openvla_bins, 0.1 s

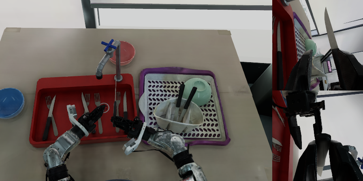R -75 99 791, -92 -38 3, 19 -53 -82, 16. L -122 64 831, 63 -64 43, 23 -37 -90, 35. Camera 885, 6 -52 -85

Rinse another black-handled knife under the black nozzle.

135 125 124 115 125 134 0 130 129 130 123 120 134 111
